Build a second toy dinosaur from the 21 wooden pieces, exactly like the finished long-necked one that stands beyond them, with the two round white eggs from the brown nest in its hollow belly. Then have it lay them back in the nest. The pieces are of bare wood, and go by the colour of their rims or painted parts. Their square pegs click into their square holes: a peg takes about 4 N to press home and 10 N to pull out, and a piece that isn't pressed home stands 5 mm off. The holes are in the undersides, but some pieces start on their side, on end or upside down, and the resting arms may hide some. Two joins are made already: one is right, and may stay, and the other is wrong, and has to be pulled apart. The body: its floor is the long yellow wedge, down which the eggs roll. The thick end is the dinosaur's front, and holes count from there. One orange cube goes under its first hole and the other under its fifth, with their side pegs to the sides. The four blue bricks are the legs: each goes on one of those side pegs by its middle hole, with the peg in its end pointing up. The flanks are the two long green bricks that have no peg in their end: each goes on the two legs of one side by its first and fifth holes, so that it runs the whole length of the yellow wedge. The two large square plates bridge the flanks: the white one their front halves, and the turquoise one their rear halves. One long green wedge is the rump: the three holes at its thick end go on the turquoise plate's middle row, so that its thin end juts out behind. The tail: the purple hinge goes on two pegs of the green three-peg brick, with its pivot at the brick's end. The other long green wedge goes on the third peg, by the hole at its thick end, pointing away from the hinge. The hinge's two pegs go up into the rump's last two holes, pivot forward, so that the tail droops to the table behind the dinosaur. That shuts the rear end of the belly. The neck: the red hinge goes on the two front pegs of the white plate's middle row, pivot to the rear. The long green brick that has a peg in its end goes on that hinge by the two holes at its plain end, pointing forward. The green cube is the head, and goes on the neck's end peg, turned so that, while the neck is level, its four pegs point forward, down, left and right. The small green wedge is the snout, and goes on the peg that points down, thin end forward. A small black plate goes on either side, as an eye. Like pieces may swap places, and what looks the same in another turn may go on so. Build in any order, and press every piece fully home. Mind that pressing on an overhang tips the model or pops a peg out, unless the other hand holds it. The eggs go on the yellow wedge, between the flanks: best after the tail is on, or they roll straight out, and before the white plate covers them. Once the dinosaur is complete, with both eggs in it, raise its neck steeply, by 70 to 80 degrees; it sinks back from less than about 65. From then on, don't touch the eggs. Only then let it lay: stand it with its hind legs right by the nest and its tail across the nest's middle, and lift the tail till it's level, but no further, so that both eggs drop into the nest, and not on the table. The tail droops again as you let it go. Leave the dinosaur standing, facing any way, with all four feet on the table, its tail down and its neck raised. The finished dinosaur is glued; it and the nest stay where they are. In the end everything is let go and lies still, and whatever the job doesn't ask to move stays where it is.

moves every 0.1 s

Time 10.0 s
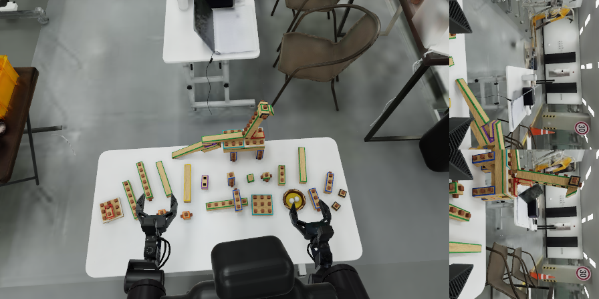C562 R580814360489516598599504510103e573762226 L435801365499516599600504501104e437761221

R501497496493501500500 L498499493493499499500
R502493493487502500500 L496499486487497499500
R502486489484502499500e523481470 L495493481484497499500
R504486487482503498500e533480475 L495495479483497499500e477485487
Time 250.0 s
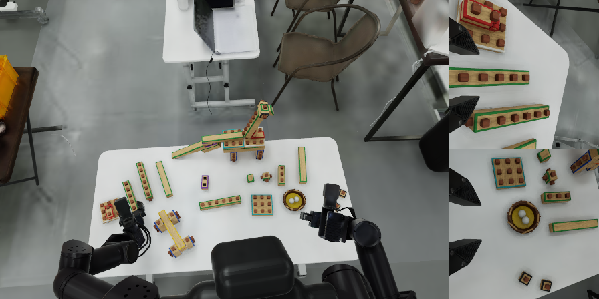C562 R582808337499594534598508482047e613752244 L396848363471571564591500541057e396733279

L500503499
hold
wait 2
L498509508
L496516515500500499500
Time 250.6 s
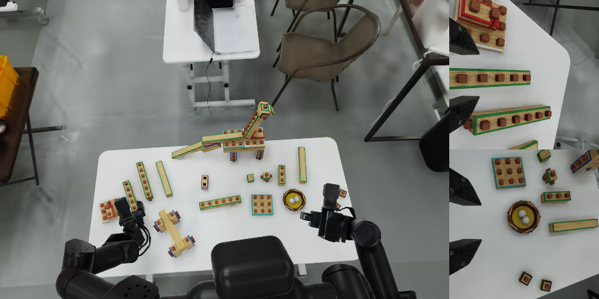C562 R582808337499594534598508482047e613752244 L395851364472571565592500540057e398735280

L497516517
L498513514
L499510510
L499508508
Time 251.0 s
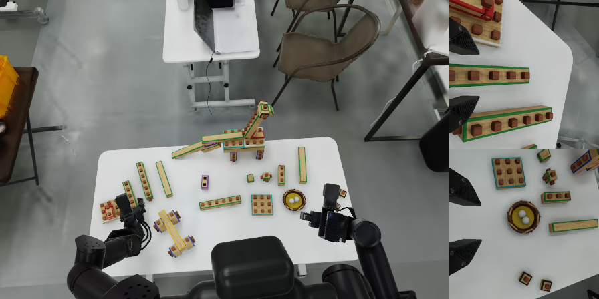C562 R582808337499594534598508482047e613752244 L394856369472571565592500540057e404739283

L498507507
L498506506
L498506505
L498505505
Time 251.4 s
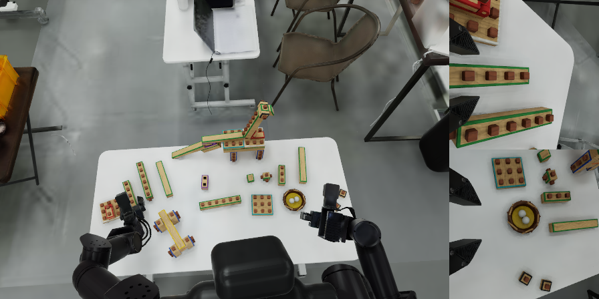C562 R582808337499594534598508482047e613752244 L393858372472571565592500540057e407742284

L499505505
L499505505
L500503503500499499460
L500501501500499500460
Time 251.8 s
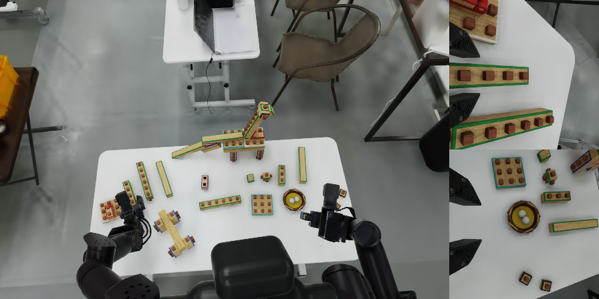C562 R582808337499594534598508482047e613752244 L392860373472571565591500540040e409743285

L500500500500500500460
L500500500500500500470
L501500500500500500470
L500500500500500500470
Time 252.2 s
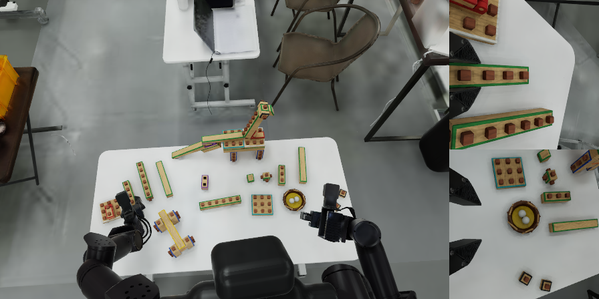C562 R582808337499594534598508482047e613752244 L392860373472571565591500540031e407742285

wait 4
L502481499
L503461498
L503445498
L505441496501499499490
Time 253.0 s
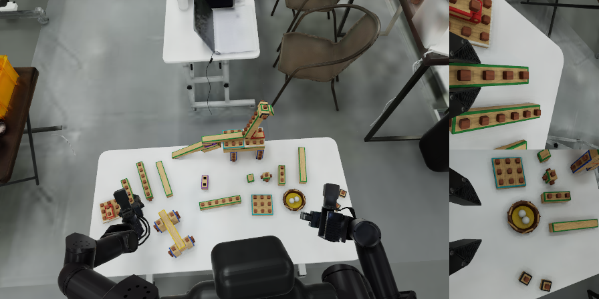C562 R582808337499594534598508482047e613752244 L395846371471571564591500541031e397732282

L510443492501498499490
L512443491
L521451483501498499490e480477476
L526457476500497500490e484483476
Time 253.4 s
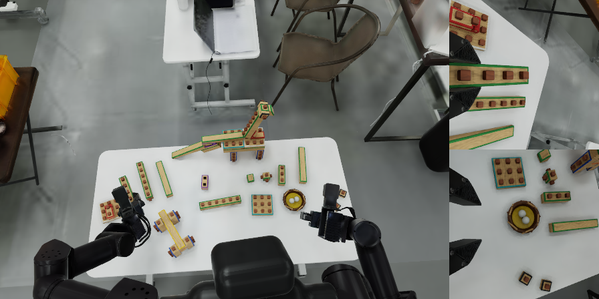C562 R582808337499594534598508482047e613752244 L401825365469571563590500544031e388720274

L529474473500497499490
L528487475
L526493474500498499490
L516497483
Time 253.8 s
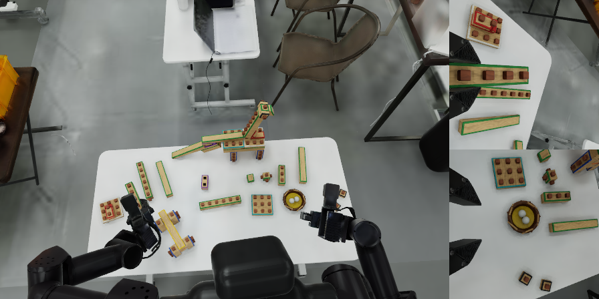C562 R582808337499594534598508482047e613752244 L411819356467571563589500546031e386719270

L518500483499499499490
L522499479500498500490
L530502472499498499490
L519503481
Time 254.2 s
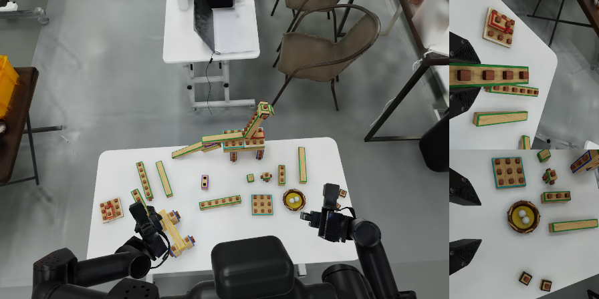C562 R582808337499594534598508482047e613752244 L419819347466571561587500549031e388723271

L519504483499499500490
L522503479500498500490
L532507472499498499490
L519506481
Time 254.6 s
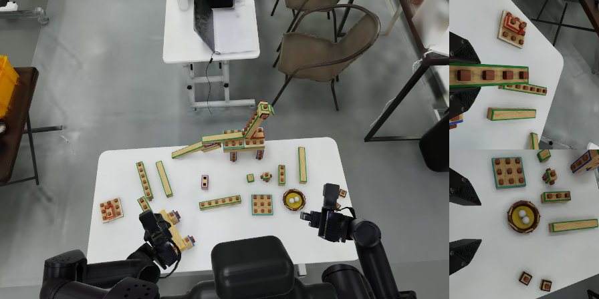C562 R582808337499594534598508482047e613752244 L427820340463571560585500552031e391728272

L518511485e508516497
L515513485500499500490e510519496
L516515483
L514512487500499499490
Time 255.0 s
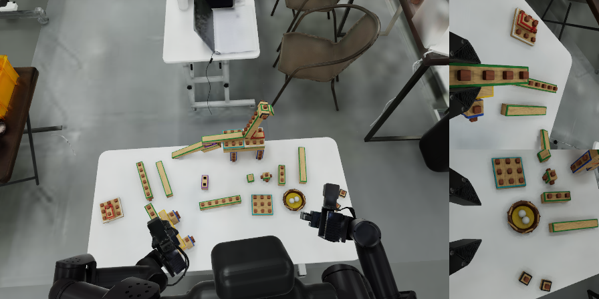C562 R582808337499594534598508482047e613752244 L433824335463571560585500553031e394734271

L510508491
L506510493
L503510496
L502509498500499500490
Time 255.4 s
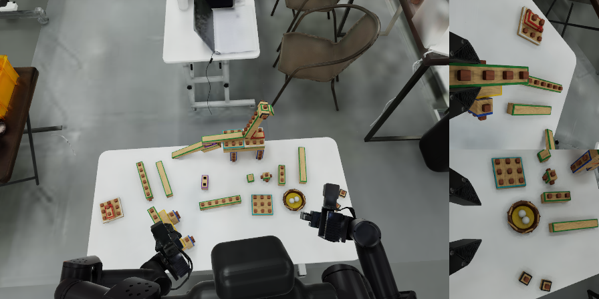C562 R582808337499594534598508482047e613752244 L436828332463571560585499553031e397738271

L502507499
L502507499
L502507499e503507494
L502507499e503507493
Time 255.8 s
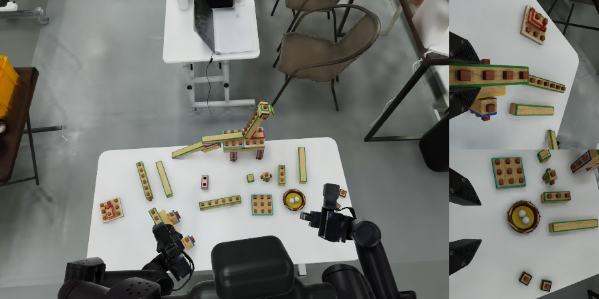C562 R582808337499594534598508482047e613752244 L436831332463571560584499554031e398740271

L501504498
hold
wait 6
L499500499
L497501498
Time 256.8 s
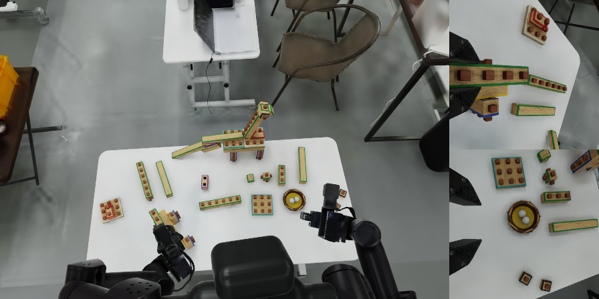C562 R582808337499594534598508482047e613752244 L436832331463571560584499554031e398741270

L497502498
L498504499
L499503499
L500502499
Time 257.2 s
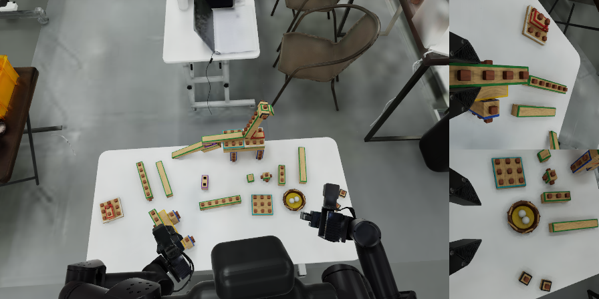C562 R582808337499594534598508482047e613752244 L436832331463571560584499554031e399741269

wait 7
L499500499
L499500498500500501490
hold
hold
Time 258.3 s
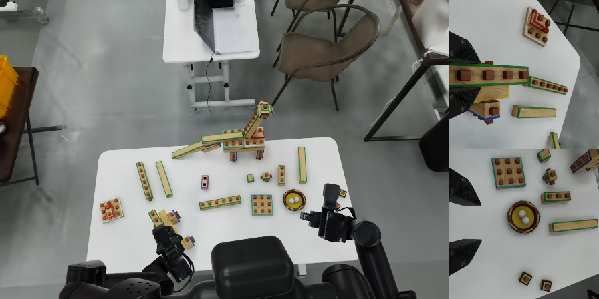C562 R582808337499594534598508482047e613752244 L436832331462571560584500554031e399741269

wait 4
L500501501
L501502501
L501502501
L501502500
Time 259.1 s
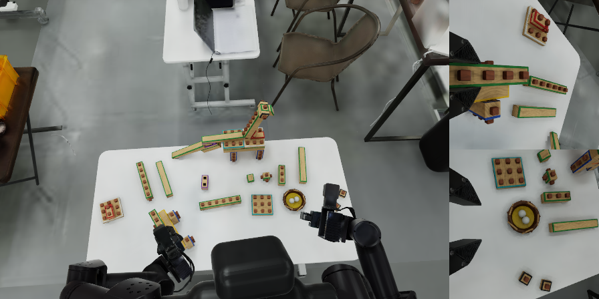C562 R582808337499594534598508482047e613752244 L436833331462571560584500554031e399742270

L500503500
L500500500
L500500500
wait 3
L500499501
L500500501
hold
L499500502
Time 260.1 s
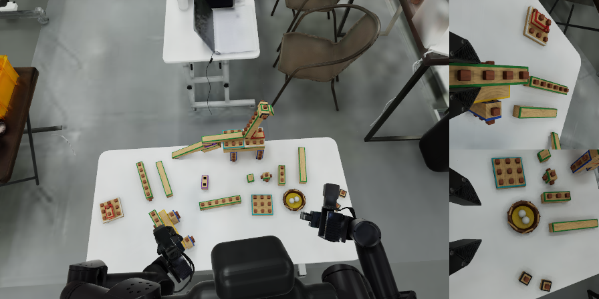C562 R582808337499594534598508482047e613752244 L436833331462571560584500554031e399742269

L499500502
L498500501
L498499500
L499499499e498501493
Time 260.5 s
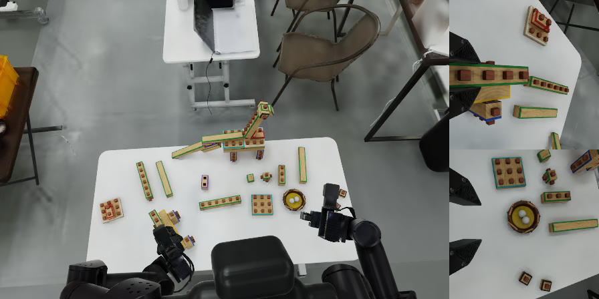C562 R582808337499594534598508482047e613752244 L436834331462571560584500554031e399742269

L500500498e499502492
L501501498
L502500500
L501500502
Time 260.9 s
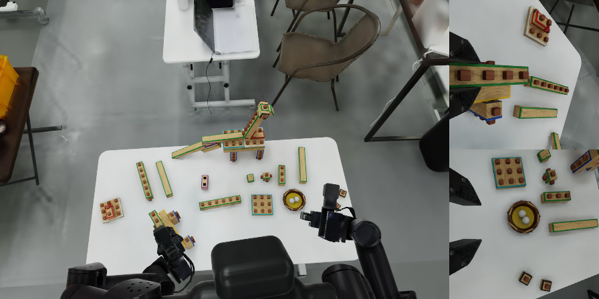C562 R582808337499594534598508482047e613752244 L436834330462571560584500554031e399742268

L501500503
L499500503
L498499503
L499500502
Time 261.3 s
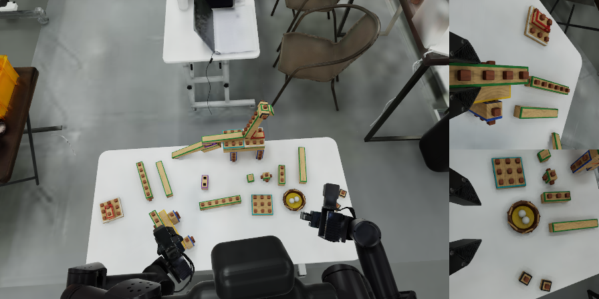C562 R582808337499594534598508482047e613752244 L436834331462571559584500554031e399742268

L500501501
hold
Le499501495
Le499501495
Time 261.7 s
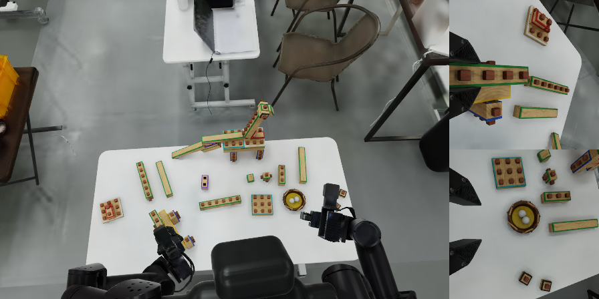C562 R582808337499594534598508482047e613752244 L436834331462571560584500554031e399743267

hold
L499503499
L498506498
L498506498
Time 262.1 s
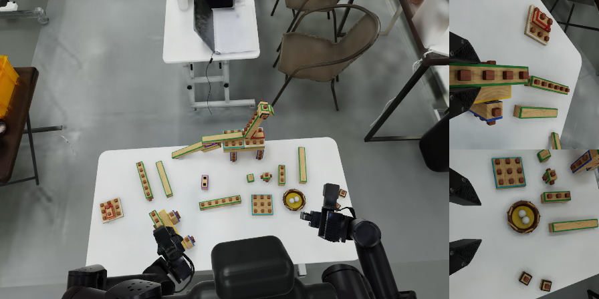C562 R582808337499594534598508482047e613752244 L436835331462570560584499554031e400743266

L498505498
L498505497
L499506496498500500490
L498508495
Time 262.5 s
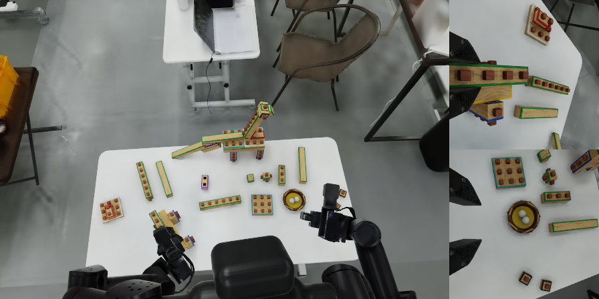C562 R582808337499594534598508482047e613752244 L436836331462570560584499554032e400744266

L497509494
L500500500500500500490
L500500500
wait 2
L504486500500504500490
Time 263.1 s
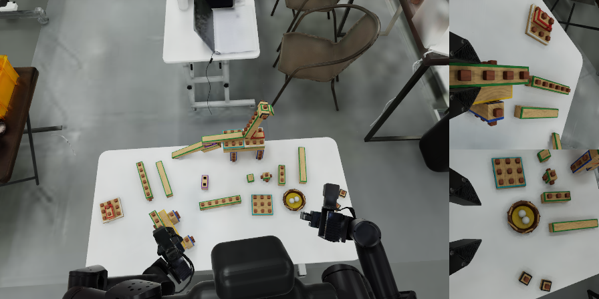C562 R582808337499594534598508482047e613752244 L436836331463570560584499554032e400744266

L509471500500507500490
L515473504501513500490
L521485506502518499490
L522494503501519500490
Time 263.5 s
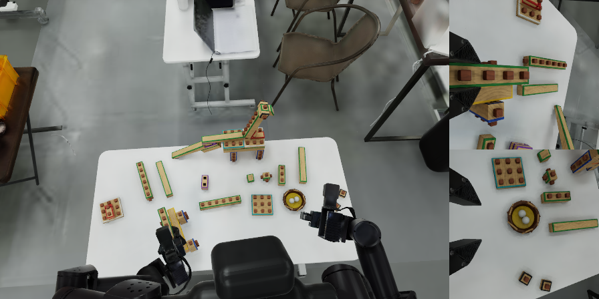C562 R582808337499594534598508482047e613752244 L443829330477571566594499534031e394737265

L522496503501519500490
L523495505501519500490e493490496
L522495505501519500490e493491496
L522495504501518500490
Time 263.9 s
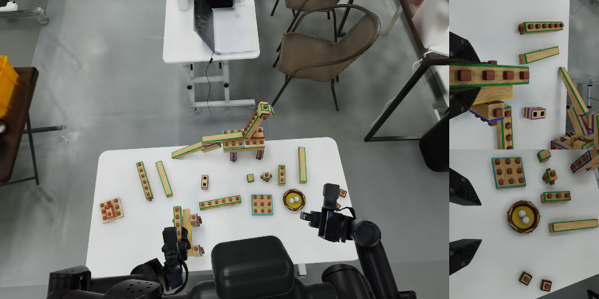C562 R582808337499594534598508482047e613752244 L453829331496571570600499506031e392733264

L522496504501518500490
L523495505502519500490
L522495505502519500490
L522495505501519500490
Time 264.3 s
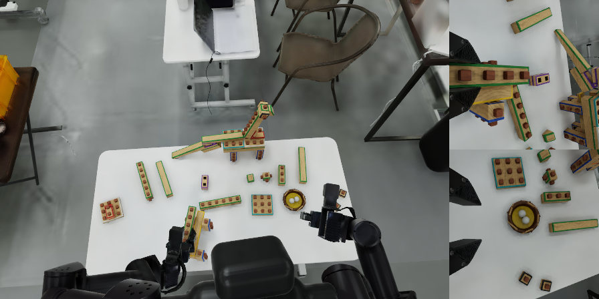C562 R582808337499594534598508482047e613752244 L463829331516571568598499478031e390730266

L523495506501519500490
L523494506502519499490
L523494506502519499490
L521496506502518500490
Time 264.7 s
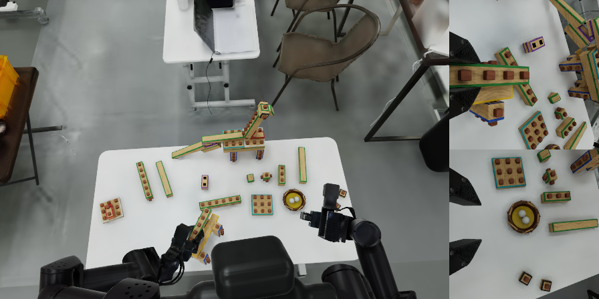C562 R582808337499594534598508482047e613752244 L473829331535571561588498452031e389727268

L523495507502519500490
L525495506502519500490
L524495506502519500490
L524495506501519500490
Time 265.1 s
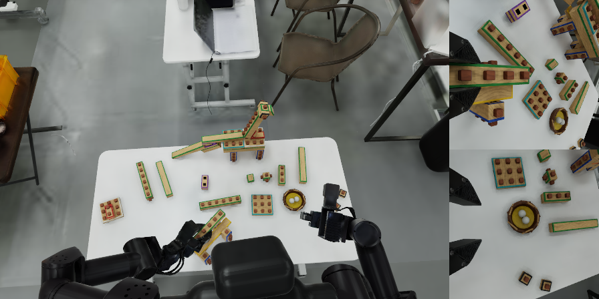C562 R582808337499594534598508482047e613752244 L481829331549571551573499432031e390727272

L524495506501519500490e505503510
L526494507502519499490e507505511
L526495507502518499490
L525496505501519499490
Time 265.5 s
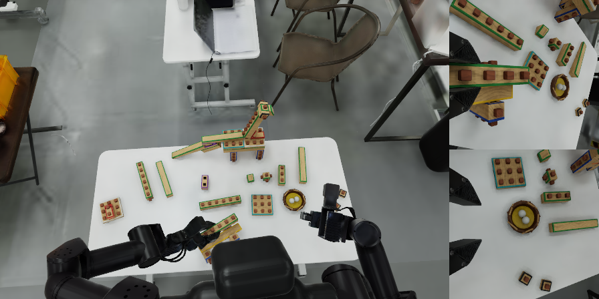C562 R582808337499594534598508482047e613752244 L492829331562571533548499412031e393728278

L525494507502519499490
L525496506502519499490
L526496505501519499490
L526498505501519499490
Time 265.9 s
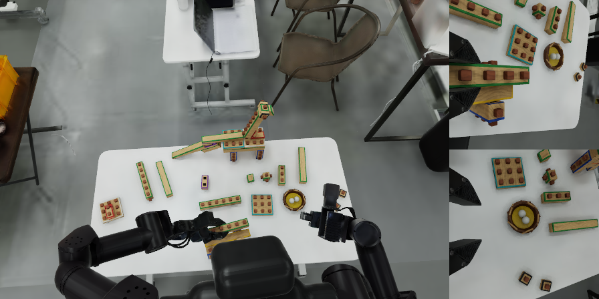C562 R582808337499594534598508482047e613752244 L500829331569571517525498403031e398730285

L524499506502517499490
L517499505502511500490
L510503503501505500490
L506507502500503499490
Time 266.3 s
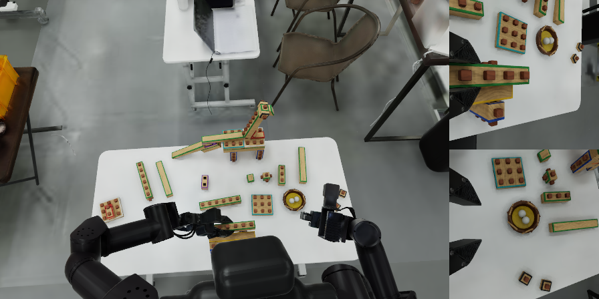C562 R582808337499594534598508482047e613752244 L506830332570571506509500400031e403731292

L505508501500503499490
L505506500
L505503500500502499490
L503504499
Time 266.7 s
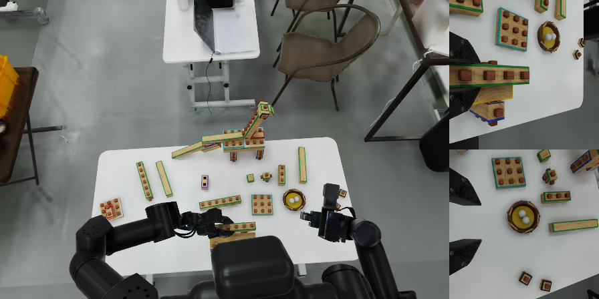C562 R582808337499594534598508482047e613752244 L507834333571571504506499400031e406734293

L503505500e503507497
L502505500
L503502501
L502500501
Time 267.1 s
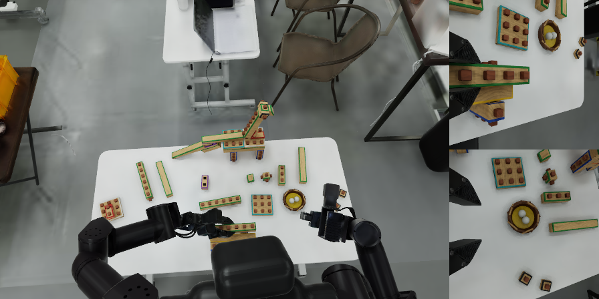C562 R582808337499594534598508482047e613752244 L507836333571570503505499400031e407735292

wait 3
L501499499
L501498498
L501499498499500500517
L501499499499500500517
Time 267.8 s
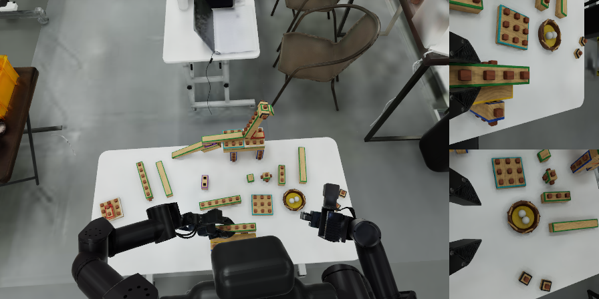C562 R582808337499594534598508482047e613752244 L508836332571570503505499400032e407736292

L501499500500500500515
L500499501500500500507
hold
hold
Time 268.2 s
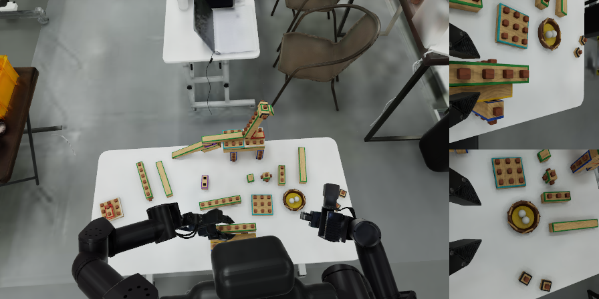C562 R582808337499594534598508482047e613752244 L508836332571570503505499400047e406735292

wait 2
L486485501
L472471500
L463462506501499501510
L464458510501498502510
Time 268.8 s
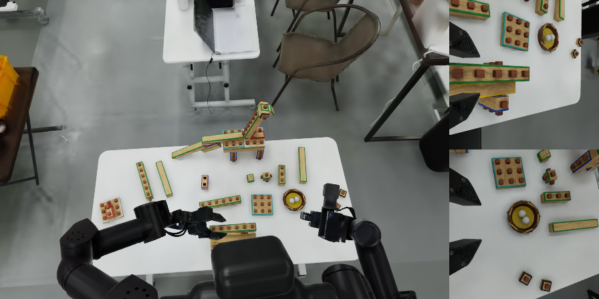C562 R582808337499594534598508482047e613752244 L498825332570571502505498400052e399727289

L475466522501497504508
L485476532500497505500
L492481534500498506500
L492489536501497507500
